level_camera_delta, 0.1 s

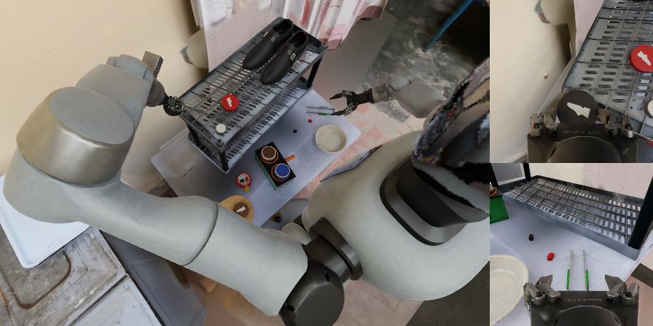R 420 1040 671, -81 58 6, 8 0 100, 86. L -246 727 471, 4 93 37, 94 8 -32, 68. Camera 1091, 0 94 34, 100 0 0

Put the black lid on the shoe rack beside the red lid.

R500500500500500500499 L578517567501508501489
